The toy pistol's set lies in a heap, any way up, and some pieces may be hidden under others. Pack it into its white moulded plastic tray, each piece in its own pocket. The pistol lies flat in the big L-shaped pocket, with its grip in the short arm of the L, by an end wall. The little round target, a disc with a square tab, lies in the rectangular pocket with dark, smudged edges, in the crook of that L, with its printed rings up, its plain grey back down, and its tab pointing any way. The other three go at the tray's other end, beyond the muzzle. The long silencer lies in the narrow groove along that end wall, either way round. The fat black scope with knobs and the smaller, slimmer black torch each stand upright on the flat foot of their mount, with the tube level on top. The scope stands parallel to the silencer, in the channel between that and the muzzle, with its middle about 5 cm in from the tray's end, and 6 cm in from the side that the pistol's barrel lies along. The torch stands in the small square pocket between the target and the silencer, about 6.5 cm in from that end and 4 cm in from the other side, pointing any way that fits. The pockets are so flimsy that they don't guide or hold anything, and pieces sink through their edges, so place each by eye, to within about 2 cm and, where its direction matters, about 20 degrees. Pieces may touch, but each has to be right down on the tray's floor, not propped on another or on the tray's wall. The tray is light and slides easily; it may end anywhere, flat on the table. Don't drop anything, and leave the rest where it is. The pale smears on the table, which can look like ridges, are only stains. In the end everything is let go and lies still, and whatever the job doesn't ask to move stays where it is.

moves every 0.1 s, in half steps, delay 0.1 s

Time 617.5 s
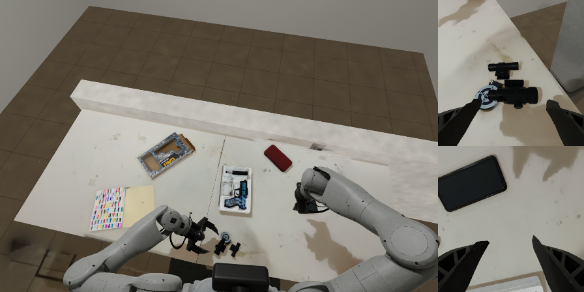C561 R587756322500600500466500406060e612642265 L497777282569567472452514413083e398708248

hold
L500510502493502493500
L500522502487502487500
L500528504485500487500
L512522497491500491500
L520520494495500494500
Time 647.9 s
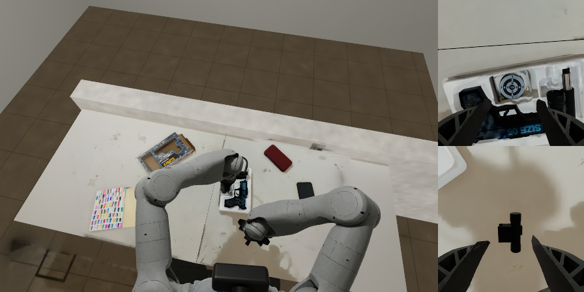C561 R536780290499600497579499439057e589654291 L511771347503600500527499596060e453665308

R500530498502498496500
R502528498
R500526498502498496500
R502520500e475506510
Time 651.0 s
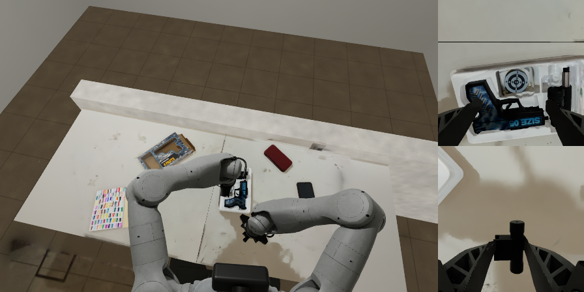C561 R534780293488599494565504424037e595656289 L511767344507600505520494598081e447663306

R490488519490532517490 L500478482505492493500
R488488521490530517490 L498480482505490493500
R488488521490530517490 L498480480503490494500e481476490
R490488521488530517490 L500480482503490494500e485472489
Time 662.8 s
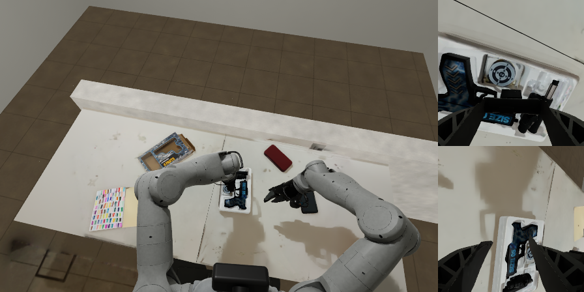C561 R555756324443581485419442497051e605648277 L514771352513599509479494598063e458657306

R520500500501504490500 L498510516496502502490
R516500501501504490500 L498508518
R514498501499504490500e469470507 L499508516498502502490
R512498501499504492500e465470509 L499506514
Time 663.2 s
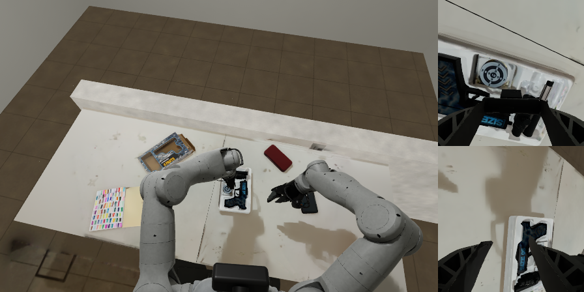C561 R559756323448584486415448501051e602644277 L514773355512599507480496598063e461659307

R516500501501504492500 L499506516500502502490
R514500499501504492500 L497506514498502502490
R512498499499504494500 L497506512
R508498501499502494500e474482506 L497504512
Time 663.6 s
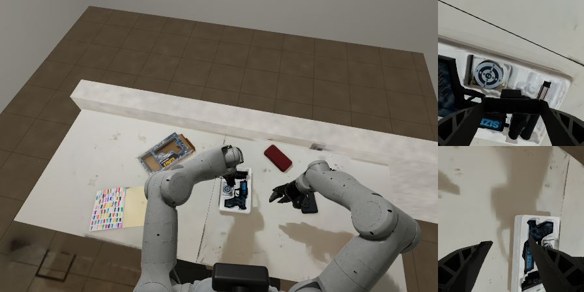C561 R561756323452587488412452503051e598640279 L514774357511599505481497598063e463661307

R510500501499502494500e471482509 L499504510500500502490
R510498501501502494500 L499504510
R508500499 L499504508500502502490
R506498499502502496500 L497504508
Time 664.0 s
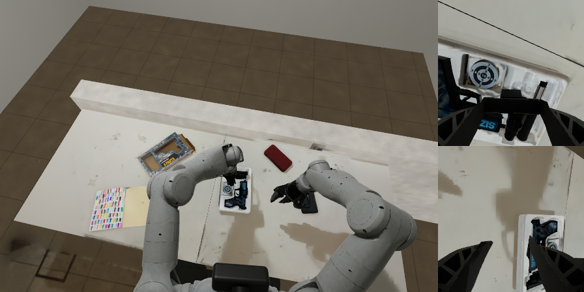C561 R563756323455588488411455505051e594638280 L514774358510599504481498598063e465663308

R508498501 L499504510498500502490
R510498501501502494500e476486506 L499504510
R510500501499504494500e471486507 L499504510500502502490
R510498501499504494500 L497506510
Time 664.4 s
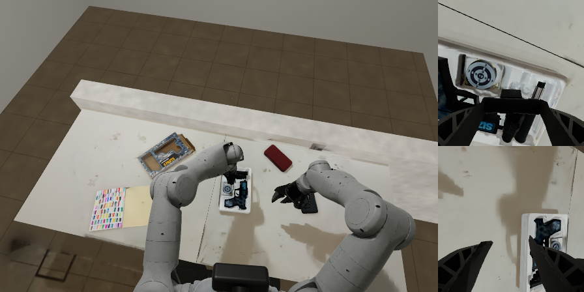C561 R564756323457590489409458506051e592636280 L514775360510600503482499598063e467664308

R512500501501504494500 L497506510498502502490
R510498501 L497504510
R506498499 L499502508
Re488496503 L500502504
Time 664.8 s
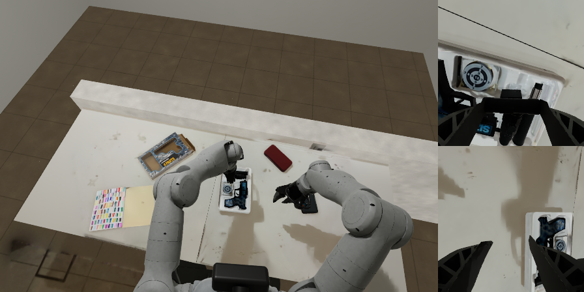C561 R566756323460591490408461508051e589634280 L514776361509600501483500599063e468666308

Re488496503
hold
L498500504
hold
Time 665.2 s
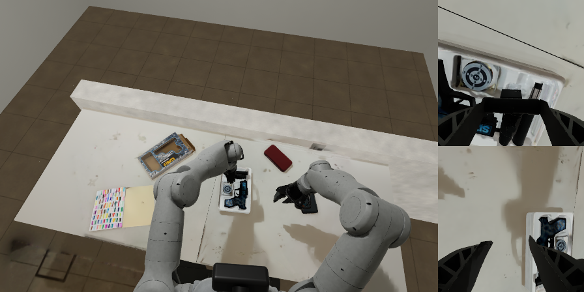C561 R566756323460591490408461508051e588634280 L514776361509600501483500599063e469667308

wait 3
L498512500500498502490
L496524500498496504490
L495530494497494506490
L497528494499496506490
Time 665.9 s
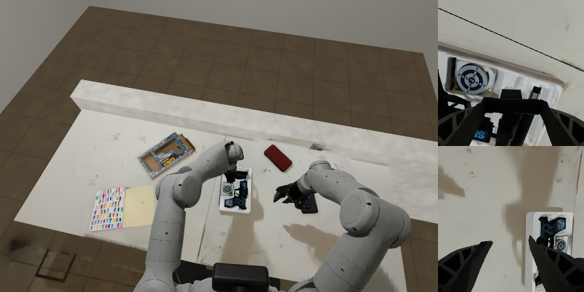C561 R566756323460591490408461508051e588634280 L513779362506600502481500598063e470669308

L502520496
L502516498
L500510500
L500508498
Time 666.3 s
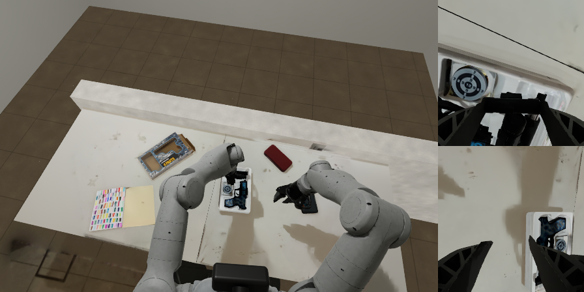C561 R566756323460591490408461508051e588634280 L513782361504600501480499598063e472672308

L500504498498500500514
L500504498498500500507
L500504498500500500505
hold
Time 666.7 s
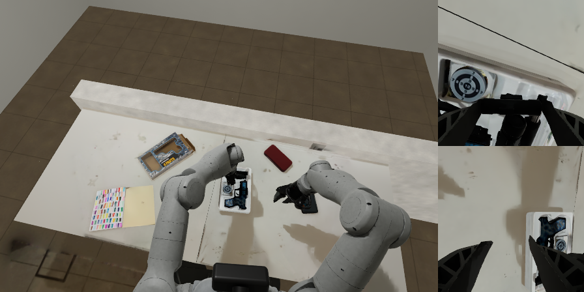C561 R566756323460591490408461508051e588634280 L513783361504600501480500598071e472673308

hold
hold
hold
L500494500
L500490500
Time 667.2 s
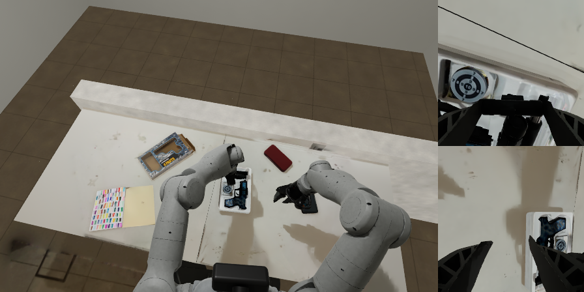C561 R566756323460591490408461508051e588634280 L513783361504600501480500598070e472672308

L500480500
L500474500
L500470500
L498468500
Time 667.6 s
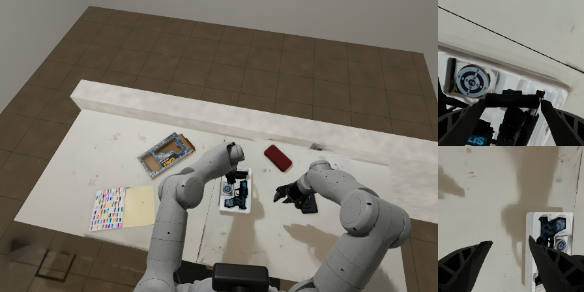C561 R566756323460591490408461508051e588634280 L513779361504600501480500598070e471669308

L500470500
L500470500
L500470498
L500470500
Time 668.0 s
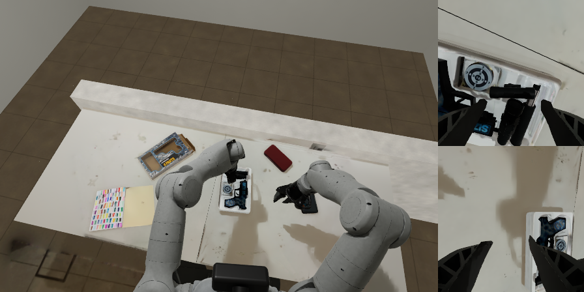C561 R566756323460591490408461508051e588634280 L513773361504600501480500598070e470665307

L500470500
L500470500
L500470500
L500470500
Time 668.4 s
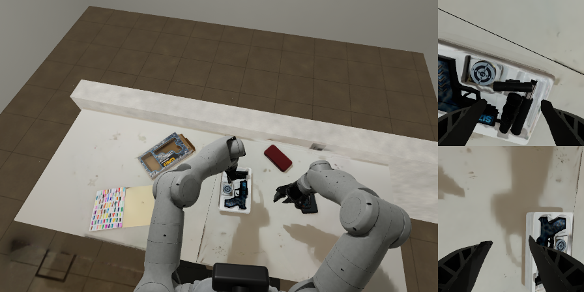C561 R566756323460591490408461508051e588634280 L513767361505600501480500598070e469661307

L500484500
L500494500
hold
hold
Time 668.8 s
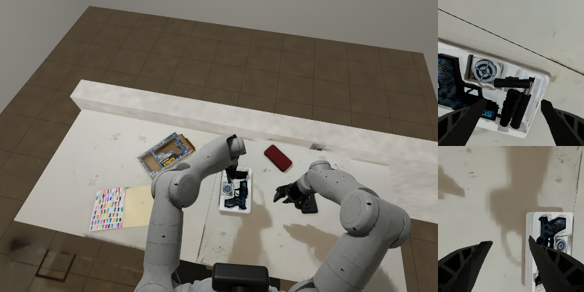C561 R566756323460591490408461508051e588634280 L513764361505600501480500598070e469659306

hold
hold
hold
hold
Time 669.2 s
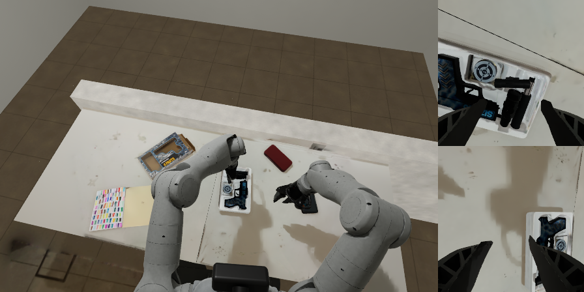C561 R566756323460591490408461508051e588634280 L513764361504600501480500598070e469659306

hold
hold
hold
hold
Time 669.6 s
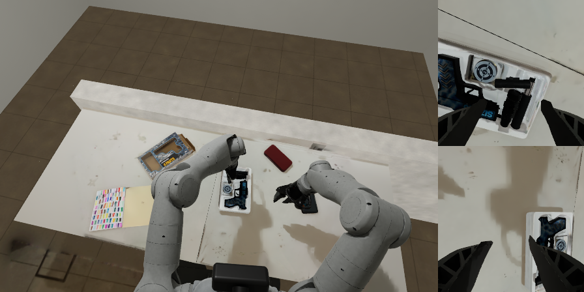C561 R566756323460591490408461508051e588634280 L513764361504600501480500598070e469659306

hold
hold
hold
hold
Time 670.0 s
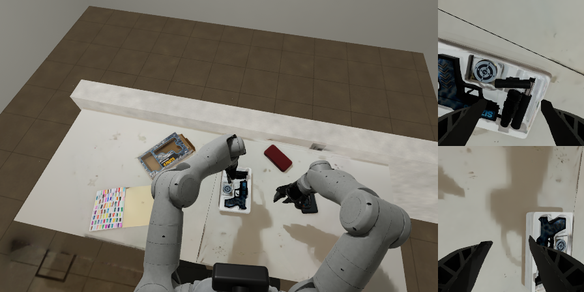C561 R566756323460591490408461508051e588634280 L513764361504600501480500598070e469659306

done
